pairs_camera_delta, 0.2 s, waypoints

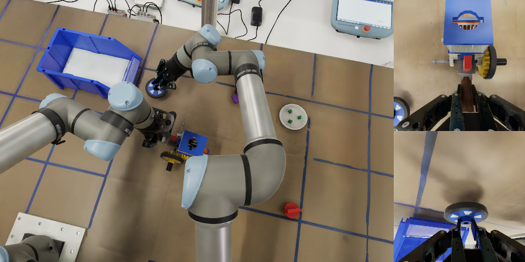R -160 -182 1015, -67 42 61, 30 91 -30, 24. L -132 18 905, 15 34 93, -26 92 -30, 23. Camera 972, 0 -31 -95

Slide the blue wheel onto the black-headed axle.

R: position x=+0 y=-9 z=-25 rotation rx=+0.6 ry=+0.0 rz=+0.1 grip=-24 | L: position x=+0 y=+0 z=+0 rotation rx=-0.2 ry=+0.2 rz=+0.3 grip=-22
